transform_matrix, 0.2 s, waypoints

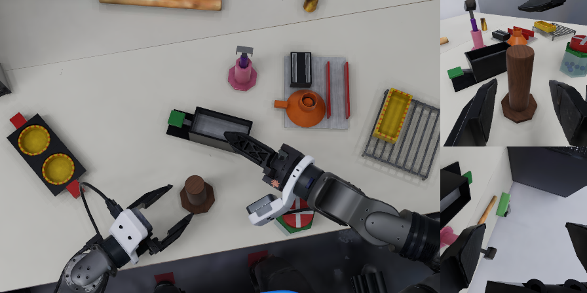R 294 -37 175, 71 67 -21, -4 33 94, 77. L 237 75 89, 48 -86 -18, -87 -49 0, 52. Camera 77 36 958, 26 -5 -96, -20 -98 0
right matrix: -0.705 -0.035 0.709 0.294 0.660 0.335 0.673 -0.037 -0.261 0.942 -0.213 0.175; gripper: 0.077
left matrix: 0.087 -0.871 0.483 0.237 -0.157 -0.491 -0.857 0.075 0.984 -0.002 -0.179 0.089; gripper: 0.052

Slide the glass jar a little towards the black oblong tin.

right matrix: -0.677 0.259 0.689 0.291 0.734 0.174 0.656 -0.045 0.050 0.950 -0.308 0.154
left matrix: 0.085 -0.868 0.489 0.238 -0.148 -0.497 -0.855 0.076 0.985 0.000 -0.171 0.092; gripper: 0.053
